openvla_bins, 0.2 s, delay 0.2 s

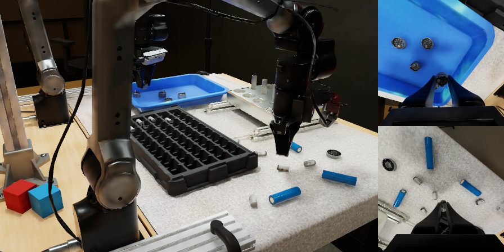R 191 43 672, 1 92 40, -43 37 -82, 11. L -150 -141 1099, 0 91 41, -59 33 -74, 27. Camera 375, 0 -92 -40

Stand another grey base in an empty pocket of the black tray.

94 116 154 127 58 98 14 120 133 118 128 90 113 52
